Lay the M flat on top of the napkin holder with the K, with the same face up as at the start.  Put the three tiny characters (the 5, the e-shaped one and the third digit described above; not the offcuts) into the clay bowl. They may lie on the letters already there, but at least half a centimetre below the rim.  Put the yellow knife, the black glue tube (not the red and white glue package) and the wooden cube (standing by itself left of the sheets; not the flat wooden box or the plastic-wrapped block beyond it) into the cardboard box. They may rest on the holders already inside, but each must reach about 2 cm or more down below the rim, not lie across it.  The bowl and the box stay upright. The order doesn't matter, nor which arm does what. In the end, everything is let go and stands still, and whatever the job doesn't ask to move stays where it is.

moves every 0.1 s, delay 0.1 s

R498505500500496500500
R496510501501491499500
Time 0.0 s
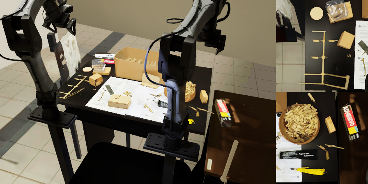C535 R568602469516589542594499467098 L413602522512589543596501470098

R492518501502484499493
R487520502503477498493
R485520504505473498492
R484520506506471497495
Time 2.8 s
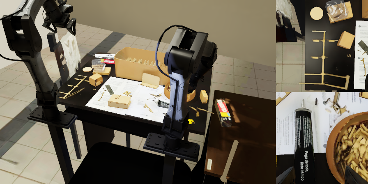C535 R549653475461587531534482592053 L413602522512589543596501470098

R486509497499498505500
R486510496498498506500
R487508496498498506500
R488505496498499506500
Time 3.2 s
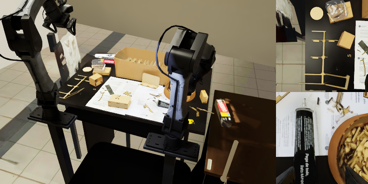C535 R548655475461586531532481593053 L413602522512589543596501470098

R488503495498499506500
R488501495498499506500
R488501495497499506500
R488500494497499506500
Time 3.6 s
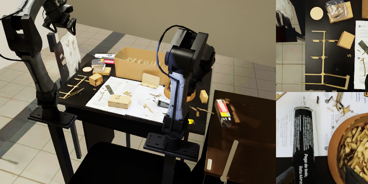C535 R548657475461586532532481593053 L413602522512589543596501470098

R488500494497499506500
R488500494497499506500
R488500494497499506500
R488500494497499506500
R488501494497499506500
R488501494497499506500
R489501494497499506500
R490501493497500506500
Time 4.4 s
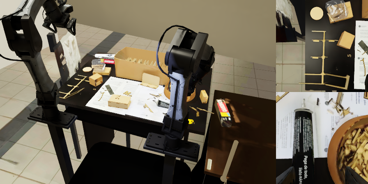C535 R548657476460586532532480593053 L413602522512589543596501470098

R491501493497500505500
R491501493497500505500
R491501494497500505500
R492501494497500505500
R492501494497500505500
R492501494497500505500
R492501494497500505500
R492501494497500505500
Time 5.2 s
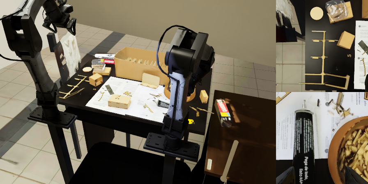C535 R547657476459586532532481593053 L413602522512589543596501470098

R492501494497500504500
R494501494497500503500
R496500496
R497499498
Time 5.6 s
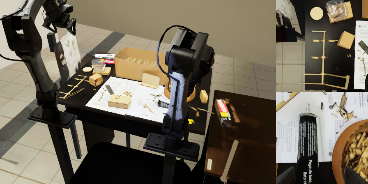C535 R546657475457585530532483593053 L413602522512589543596501470098

R498500498
R498500499
R498500499
R498500499
R498500499
R498499499
R498499499
hold
